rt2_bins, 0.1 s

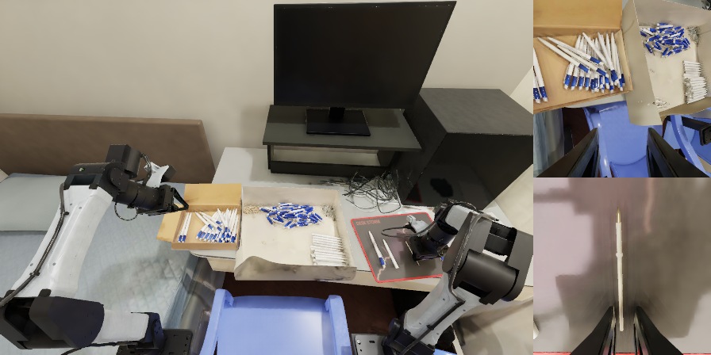R 264 -500 16, -1 2 -100, 11 -99 -2, 18. L 285 266 269, 34 -45 -82, -15 -89 43, 39. Camera -105 -14 791, 70 4 -72, 3 -100 -3

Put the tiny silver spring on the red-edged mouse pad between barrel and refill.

0 130 137 140 125 124 132 207 128 128 128 128 128 128 152
